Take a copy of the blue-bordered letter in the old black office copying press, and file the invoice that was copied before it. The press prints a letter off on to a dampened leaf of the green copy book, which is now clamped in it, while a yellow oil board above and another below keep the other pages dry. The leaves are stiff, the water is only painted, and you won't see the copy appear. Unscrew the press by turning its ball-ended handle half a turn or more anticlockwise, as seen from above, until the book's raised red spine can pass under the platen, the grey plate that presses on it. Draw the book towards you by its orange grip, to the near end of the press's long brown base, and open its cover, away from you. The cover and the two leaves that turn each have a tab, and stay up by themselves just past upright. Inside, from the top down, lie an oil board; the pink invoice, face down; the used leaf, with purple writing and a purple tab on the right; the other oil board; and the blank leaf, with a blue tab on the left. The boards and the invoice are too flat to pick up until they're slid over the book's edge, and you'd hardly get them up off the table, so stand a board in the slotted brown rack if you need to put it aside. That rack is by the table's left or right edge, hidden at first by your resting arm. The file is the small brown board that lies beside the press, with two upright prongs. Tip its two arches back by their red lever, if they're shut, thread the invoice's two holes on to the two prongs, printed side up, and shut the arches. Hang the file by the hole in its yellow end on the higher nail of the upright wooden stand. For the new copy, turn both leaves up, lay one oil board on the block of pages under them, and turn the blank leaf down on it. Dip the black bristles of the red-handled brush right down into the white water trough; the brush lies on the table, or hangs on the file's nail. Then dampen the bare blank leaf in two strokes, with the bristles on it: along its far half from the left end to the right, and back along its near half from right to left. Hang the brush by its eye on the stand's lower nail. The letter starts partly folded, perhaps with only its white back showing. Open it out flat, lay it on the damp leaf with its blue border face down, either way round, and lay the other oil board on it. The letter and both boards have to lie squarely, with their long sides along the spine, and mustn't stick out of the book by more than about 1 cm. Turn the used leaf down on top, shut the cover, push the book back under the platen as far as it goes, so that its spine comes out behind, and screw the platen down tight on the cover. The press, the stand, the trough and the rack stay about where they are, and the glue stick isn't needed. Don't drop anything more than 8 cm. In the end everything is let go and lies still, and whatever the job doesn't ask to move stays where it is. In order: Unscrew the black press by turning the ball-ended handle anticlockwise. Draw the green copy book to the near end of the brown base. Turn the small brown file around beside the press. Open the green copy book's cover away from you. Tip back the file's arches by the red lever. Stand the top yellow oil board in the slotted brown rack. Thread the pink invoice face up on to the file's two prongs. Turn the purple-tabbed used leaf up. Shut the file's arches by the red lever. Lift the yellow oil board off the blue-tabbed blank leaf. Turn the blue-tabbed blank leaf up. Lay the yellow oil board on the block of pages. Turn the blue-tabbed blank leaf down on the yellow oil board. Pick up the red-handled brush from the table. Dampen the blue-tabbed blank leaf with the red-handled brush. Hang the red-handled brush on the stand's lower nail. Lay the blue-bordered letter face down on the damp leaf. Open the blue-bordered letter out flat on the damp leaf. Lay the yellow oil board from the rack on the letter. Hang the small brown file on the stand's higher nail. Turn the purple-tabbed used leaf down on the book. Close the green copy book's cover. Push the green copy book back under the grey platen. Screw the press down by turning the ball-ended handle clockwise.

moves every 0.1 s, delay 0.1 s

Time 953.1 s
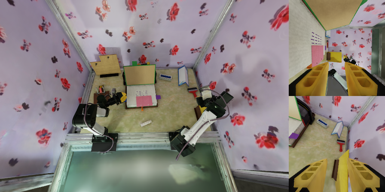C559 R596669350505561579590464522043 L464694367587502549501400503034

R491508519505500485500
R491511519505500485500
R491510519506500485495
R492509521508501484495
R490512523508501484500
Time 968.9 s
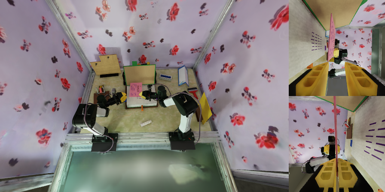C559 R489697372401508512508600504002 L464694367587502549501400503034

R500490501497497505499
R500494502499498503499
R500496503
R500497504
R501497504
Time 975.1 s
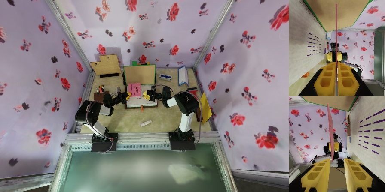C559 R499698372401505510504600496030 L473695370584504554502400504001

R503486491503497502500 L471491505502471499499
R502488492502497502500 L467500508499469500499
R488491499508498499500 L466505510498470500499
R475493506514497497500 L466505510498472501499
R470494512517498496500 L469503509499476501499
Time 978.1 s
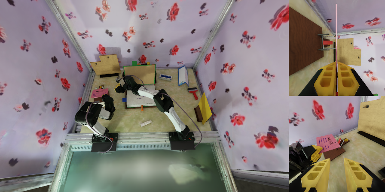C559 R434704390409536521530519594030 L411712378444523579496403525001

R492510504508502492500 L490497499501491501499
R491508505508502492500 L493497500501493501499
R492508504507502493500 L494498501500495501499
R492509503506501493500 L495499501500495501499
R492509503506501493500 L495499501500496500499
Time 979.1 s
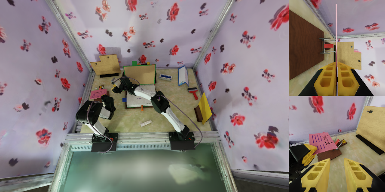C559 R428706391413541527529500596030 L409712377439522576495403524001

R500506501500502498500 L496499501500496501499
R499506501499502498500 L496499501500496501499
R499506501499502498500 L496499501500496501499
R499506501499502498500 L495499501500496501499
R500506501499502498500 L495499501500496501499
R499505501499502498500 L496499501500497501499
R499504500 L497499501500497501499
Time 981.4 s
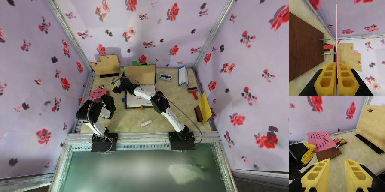C559 R428707391413541528530499595030 L408712377437521575495403524001

R499503499
R499503499
R500503500
R499503499 L501504501
R499503499 L501507501
R499502500 L501509501
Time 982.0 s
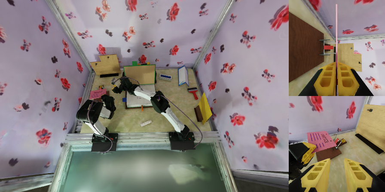C559 R428707391413542528530499595030 L408713377436522574496403525001

R500502500 L501505502
L501501503505499499499
R500502500 L502500503505499498499
L502498503505499498499
R500502500 L502497501505500498499
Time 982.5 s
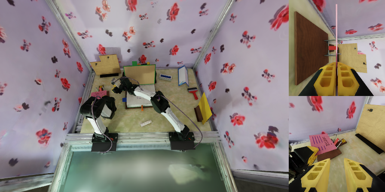C559 R428707391413542528530499595030 L408718378435524573496404528001

R500502500 L502496501504500499499
R500502500 L503496500504501499499
L503496500503501499499
L503496500503501499499
L503496500503501499499
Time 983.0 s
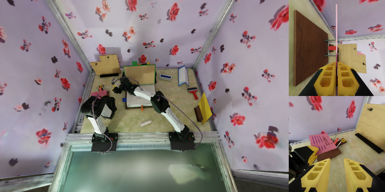C559 R428707391414542528531499595030 L407718378435523573496404526001

L503496500503501499499
L503496500503501499499
L503496500503501499499
L503496500503501499499
L502497500
L501498499
hold
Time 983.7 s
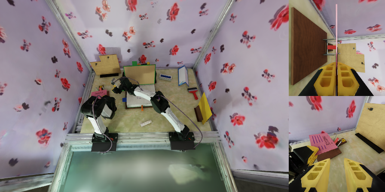C559 R428708391414543528531499595030 L408717378436522574495403524001

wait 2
L500501498
L500501498
L499501498
L499501498
L500501498
L500501498
L499501498
L499501498
L499501498
L499501498
L499501498
L499501498
L499501498
hold
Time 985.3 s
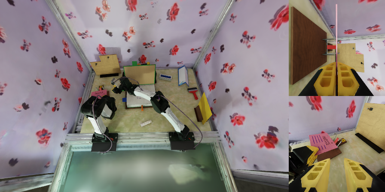C559 R428708391414543528531499595030 L408717378436522574495403524001

hold
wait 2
L500502500
L500504500499500500499
L500506500498500501499
L500509499497500501499
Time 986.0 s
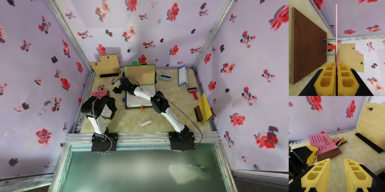C559 R428708391414543528531499595030 L408717378436521574495403524001

L500510499496500501499
L500509499496500501499
L500509499496500501499
L500511499495500501499
L499512498495500501499
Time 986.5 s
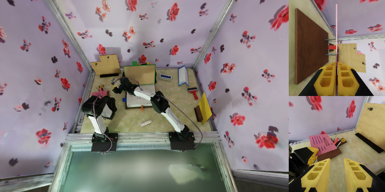C559 R428708391414543528531499595030 L408719378436522573495403525001

L499514498494500501499
L500512498495500501499
L500511498495500501499
L499508499496500501499
L499508499496500501499
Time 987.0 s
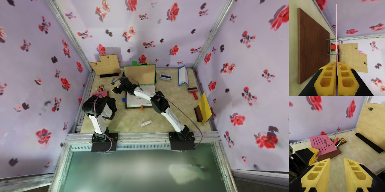C559 R428708391414543528531499595030 L408720377436524573496404527001

L499508499496500501499
L500508499496500501499
L500508499496500501499
L500508499496500501499
L499508499496500501499
L499508499496500501499
L500507499497500501499
L500506499497500501499
L500505499
L500504500
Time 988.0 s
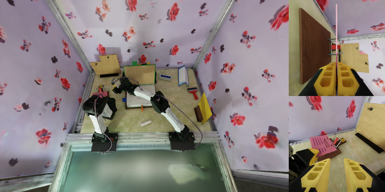C559 R428708391414543528531499595030 L408721377436524573496404528001

L500504500
L500504500
L500504500
L500504499
L500504500
L500503500
L500503500
L500502500
L500502500
L500502500
L500502500
L500502500
L500502500
L500502500
L500502500
R514499504505498498500 L500502500499500501527
R529497508509497497500 L500501500499500501527
R541496510513495496500 L500500500500500500518
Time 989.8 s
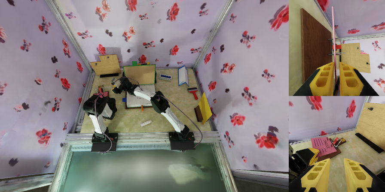C559 R429710391415544528530498595030 L408722377436525572496405530017

R534482510513496499500 L500498501
R533457510518494504500 L500497501
R532445504522491506500 L500497501
R537447498523489505500 L500497501
R537453496523488505500 L503498492499500501500
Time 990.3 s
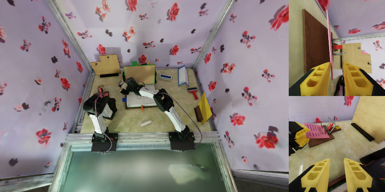C559 R445718394419551530528487595030 L408723377436526572496405531026

R541459498523488504500 L506499482497499502500
R544464498523489503500 L508500473495499502500
R544465496524489503500 L507494472
R543464495524489503500 L506491476
R542463495524488504500 L506492479
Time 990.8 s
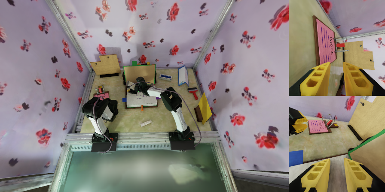C559 R463716394418547533519469593030 L412723371436529572499407536026

R527464495520490504500 L503495484
R528466496519491504500 L497490500498498498509
R531469495519491504500 L493484516496499495509
R540473493520490503500 L495477531495502493505
R531472495517492503500 L498483526495503493500
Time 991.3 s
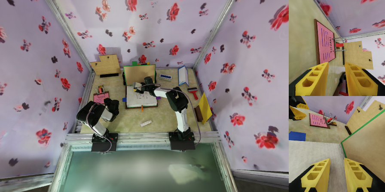C559 R477714395417543535513453588030 L413719371435530570497407538035

R531471496518492503500 L499495518489505494506
R532471494519492503500 L497502513485506494506
R539474491519491503500 L494498517485506492500
R530474492516492503500 L497495514490505492500
R531474494517493503500 L499496512489505492506
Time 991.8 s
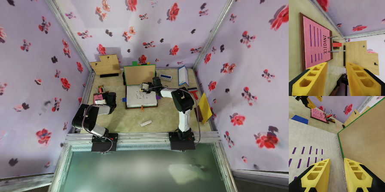C559 R492713397416539538510442581030 L410716379439543566491413549040

R532475492518492502500 L499497512487506492506
R539478490519492502500 L496493516487505491500
R529478491516492502500 L497493512491504492500
R530478491517493502500 L498496509489504492506
R531478488518492502500 L497500507487505492506
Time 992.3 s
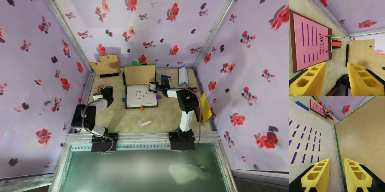C559 R507713400416535542508431572030 L408715384445557561486421560046

R538480486519492501500 L494497512486504491500
R529480488516493501500 L496499508489504493500
R529481487517493501500 L497502507487505492506
R530483483519492500500 L496503506486505491506
R536486480520491500500 L493500511485505490500
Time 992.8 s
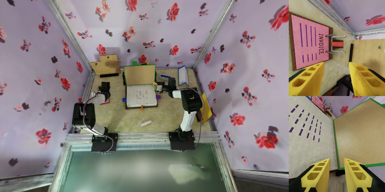C559 R520713401417531546506423563030 L406714388450568554481431569053

R528484484517493500500 L496499507489504492500
R526485481519492500500 L497500505488505491506
R526488477520491499500 L496502504486505490506
R531492473521491498500 L492499509485505490500
R532498469523491497500 L490499510484505489500
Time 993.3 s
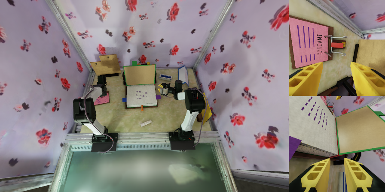C559 R534715398416525548502413550030 L402713393459581543476445580061

R525502464525490496500 L491501508483506487500
R515503463523489496500 L494503504484506488500
R502507461521488496500 L495505501484506488500
R495510461519488496500 L497505500484506488500
R490514460515488496500 L497505500486506488500
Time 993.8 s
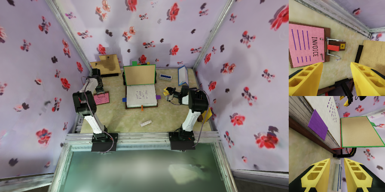C559 R544720389415520549494404528030 L397712400470590530473461588061

R491514463512490497500 L497505498488505489500
R493507472510492498500 L499504494490504492500
R494502479507493500500 L499505497489505490500
R495498485504494501500 L497506500487505489500
R496498486502495502500 L495508502487505488500
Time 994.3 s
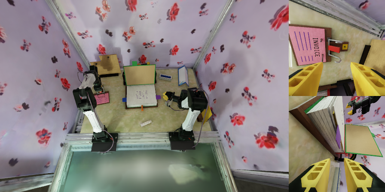C559 R543724383413519546488402517030 L394714402479596520474475593061

R496499485501495502500 L498508496489504490500
R496499485500495502500 L502509490489504490500
R496500485499495502500 L504508490489503490500
R496500485499495502500 L502508495490503489500
R496500485499496502500 L501510494489503489500
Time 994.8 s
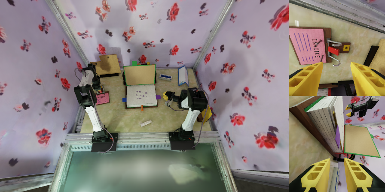C559 R543724383413518546487402514030 L393717404487599510475487596061

R496500485498496502500 L501510492489502489500
R496500485498496502500 L503507490491502491500
R497500485498496502500 L504503489494501493500
R497500485498496502500 L505501490496501494500
R497500485498496502500 L503500492497500495500
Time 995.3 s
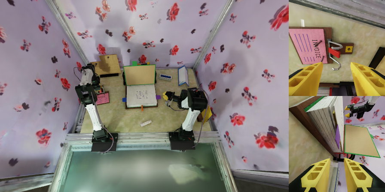C559 R543724383413518546487402514030 L392720404493600502477496597061

R496500485498496502500 L503500493497500495500
R496500485498496502500 L502500493497500495500
R496500487498496502500 L502500494498500495500
R497499489499496502500 L502500495498500496500
R497499489499497502500 L502500495498500496500
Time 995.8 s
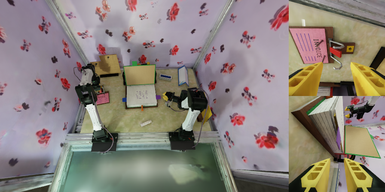C559 R543724382412518545487402514030 L392720404494600501477497597061

R497499489499497502500 L502500495498500496500
R497499489499497502500 L502500495498500496500
R498499490499497502500 L502500495498500496500
R498499490499497502500 L501500495498500496500
R497499490499497502500 L501500496499500496500
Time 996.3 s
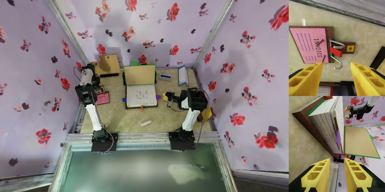C559 R543724381412518545487402514030 L393720403495600501477498597061

R497499490499497502500 L500501497
R497499490499497501500 L501501498
R498500490498497501500 L501501498
R498500490498497502500 L501501498
R498500490498497502500 L501501498
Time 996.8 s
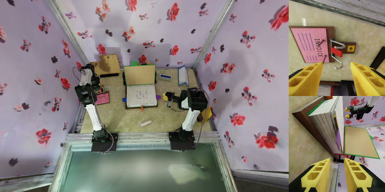C559 R543724381412517545487402513030 L392719403496600501477498597061

R497500490498497502500 L501501498
R497500491498498502500 L500501498
R498500491498498502500
R498500491498498502500
R498500491497498502500
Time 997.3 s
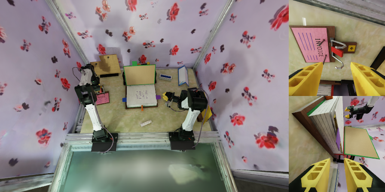C559 R543724381412517544487402513030 L393719402497600500477499597061

R498500490497498502500
R498500491497498502500
R498500491497498502500
R483502486495497502500 L499510501501500501500
R469503482492497503500 L497519501503500501500
R472503484492498503500 L497519501503500501500
R474502490494501502500 L496525504504500501500
R479501497496504501500 L495526508505500502500
R482502498497504500500 L496527507504500502500
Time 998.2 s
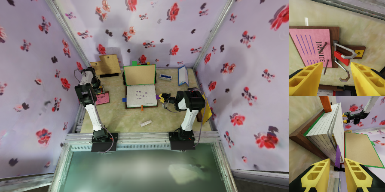C559 R533724377409517539489402517030 L393727400498600497477503597061

R488487502493504503500 L497516507505500502500
R497473508488506506500 L496506508506500502500
R501468510488507506500 L497501508507500502500
R501461511484507508494 L497498506506500502485
R502463510478507509494 L498496504506500502485
